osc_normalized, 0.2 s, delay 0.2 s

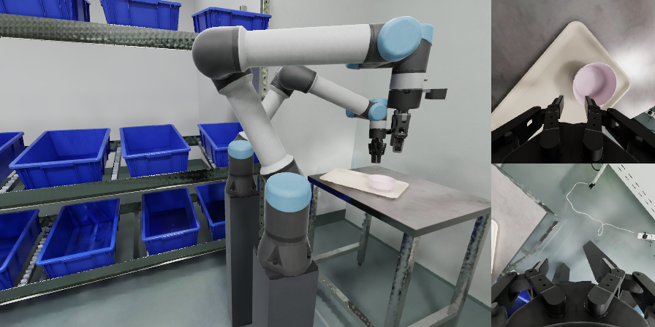R 327 -249 304, 1 0 -100, -67 -74 -1, 85. L 684 167 130, -6 -19 -98, -30 -93 20, 36. Camera -254 -767 445, 25 93 -28, 97 -26 0

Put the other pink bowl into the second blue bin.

[0.000, 0.000, 0.000, 0.000, 0.000, 0.000, -1.00, -0.003, -0.024, -0.160, 0.000, -0.010, 0.010, 0.16]
